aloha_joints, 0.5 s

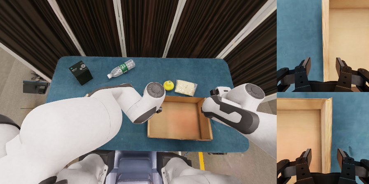R joints 5 -6 -34 -158 -8 151 -67, 340 -432 115, -2 0 -100, 0 -100 0, 46. L joints -2 7 -41 -145 5 148 -90, 323 -70 111, -4 0 -100, -5 -100 0, 46. Camera 162 -10 865, 36 1 -93, 4 -100 1
[-0.032, 0.120, -0.715, -2.528, 0.089, 2.588, -1.565, 0.54, 0.085, -0.110, -0.599, -2.756, -0.139, 2.644, -1.175, 0.54]

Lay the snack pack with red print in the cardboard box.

[-0.045, -0.249, -0.518, -2.717, -0.202, 2.490, -0.516, 1.00, -0.264, -0.538, -0.522, -2.838, -0.355, 2.352, -0.787, 0.54]
